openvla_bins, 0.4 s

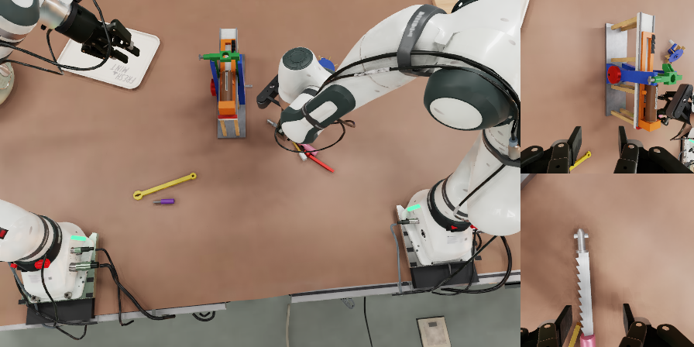R 102 -133 1177, 4 35 93, 63 -73 25, 59. L -330 -299 959, 58 27 77, 82 -20 -54, 44. Camera 1088, -1 -33 -94

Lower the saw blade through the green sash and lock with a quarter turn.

128 128 128 128 128 128 166 128 128 128 128 128 128 125
